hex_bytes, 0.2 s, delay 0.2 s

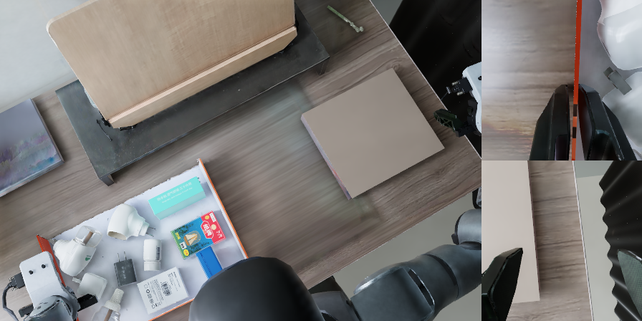R 384 890 323, -20 85 49, 93 1 36, 75. L -305 960 3, -18 95 25, 90 6 44, 7. Camera 975, 0 97 25, 100 0 0

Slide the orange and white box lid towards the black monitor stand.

8008008008008008001398028917FE80889C80AEB9
